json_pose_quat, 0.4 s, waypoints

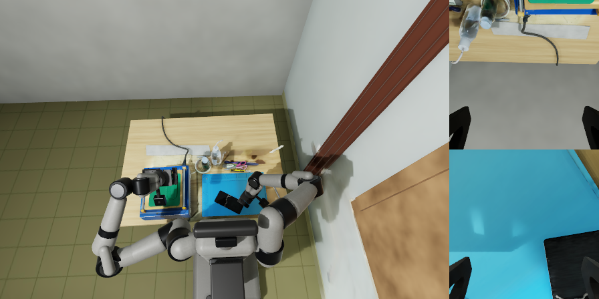R 272 -142 57, 0 1 -100, -77 64 1, 89. L 276 248 444, 57 -4 -82, 0 100 -5, 89. Camera -115 8 1382, 47 -1 -88, -3 -100 0
{"right": {"position": [0.272, -0.142, 0.057], "rotation": [0.000, 0.422, -0.907, -0.003], "gripper": 0.089}, "left": {"position": [0.276, 0.248, 0.444], "rotation": [0.299, -0.007, 0.954, -0.026], "gripper": 0.089}}

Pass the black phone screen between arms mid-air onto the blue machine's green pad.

{"right": {"position": [0.250, -0.072, 0.056], "rotation": [0.003, 0.521, -0.854, -0.005], "gripper": 0.090}}
